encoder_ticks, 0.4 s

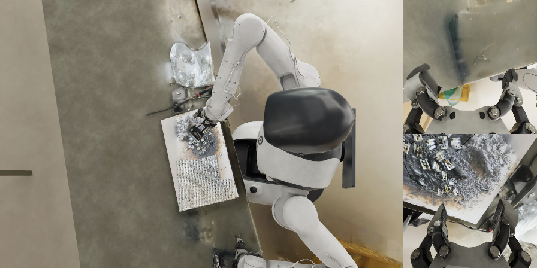R joints 40 -62 -49 -122 20 28 38, 362 -116 99, 28 8 -96, 78 -60 18, 91. L joints 160 -51 -156 -133 17 -8 -74, 143 482 106, 18 -1 -98, -4 -100 0, 120. Camera 326 157 1356, 3 -16 -99, -99 -12 -1
2504,1338,1495,662,2270,2363,2484,91,3870,1472,278,535,2240,1957,1208,120

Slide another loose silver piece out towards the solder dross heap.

2534,1420,1425,660,2174,2314,2455,92,3870,1472,278,535,2240,1957,1208,120
